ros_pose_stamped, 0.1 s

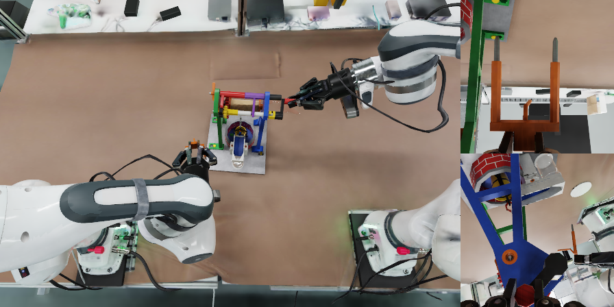R 377 -153 302, -8 88 -47, -94 9 33, 18. L 255 161 253, 91 14 -40, -14 99 1, 20. Camera -10 28 930, 33 2 -94, 0 -100 -3
right_pose: {position: {x: 0.3774, y: -0.1525, z: 0.3022}, orientation: {x: -0.512, y: 0.689, z: 0.439, w: 0.265}}
right_gripper: {position: 0.0179}
left_pose: {position: {x: 0.2549, y: 0.1610, z: 0.2533}, orientation: {x: -0.058, y: 0.835, z: 0.043, w: 0.545}}
left_gripper: {position: 0.0196}

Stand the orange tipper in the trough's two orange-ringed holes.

right_pose: {position: {x: 0.3773, y: -0.1525, z: 0.3023}, orientation: {x: -0.512, y: 0.689, z: 0.439, w: 0.266}}
right_gripper: {position: 0.0000}
left_pose: {position: {x: 0.2498, y: 0.1080, z: 0.2447}, orientation: {x: -0.032, y: 0.811, z: 0.023, w: 0.583}}
left_gripper: {position: 0.0004}
